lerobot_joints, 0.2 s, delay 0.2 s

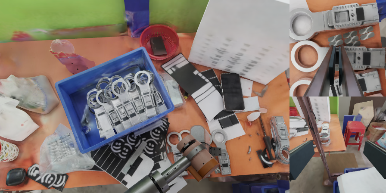R joints 60 -73 -79 -121 20 24 0, 369 -423 126, 93 0 -36, 0 -100 2, 78. L joints -135 -109 151 -45 -47 66 42, 530 -78 20, -2 -42 -91, -100 4 0, 4. Camera 470 145 848, 32 1 -95, 1 -100 0
{"right_j1.pos": 59.6, "right_j2.pos": -72.5, "right_j3.pos": -78.6, "right_j4.pos": -121.3, "right_j5.pos": 20.4, "right_j6.pos": 23.9, "right_j7.pos": -0.4, "right_grip.pos": 100, "left_j1.pos": -134.8, "left_j2.pos": -108.6, "left_j3.pos": 150.6, "left_j4.pos": -45.5, "left_j5.pos": -46.6, "left_j6.pos": 66.0, "left_j7.pos": 42.2, "left_grip.pos": 5}

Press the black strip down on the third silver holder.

{"right_j1.pos": 59.5, "right_j2.pos": -72.5, "right_j3.pos": -78.4, "right_j4.pos": -121.7, "right_j5.pos": 20.4, "right_j6.pos": 24.2, "right_j7.pos": -0.3, "right_grip.pos": 100, "left_j1.pos": -134.6, "left_j2.pos": -106.3, "left_j3.pos": 151.2, "left_j4.pos": -50.7, "left_j5.pos": -46.7, "left_j6.pos": 68.1, "left_j7.pos": 39.3, "left_grip.pos": 19}
